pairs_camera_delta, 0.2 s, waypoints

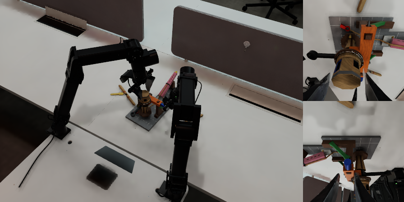R 70 8 1319, -39 34 85, -59 61 -52, 25. L -33 -34 1327, 14 74 66, 59 -60 54, 58. Camera 1125, 0 -67 -74

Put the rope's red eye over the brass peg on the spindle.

R: position x=+0 y=+0 z=+0 rotation rx=+0.1 ry=+0.0 rz=-0.1 grip=+1 | L: position x=-5 y=-19 z=-17 rotation rx=-0.1 ry=+0.1 rz=-0.1 grip=+1
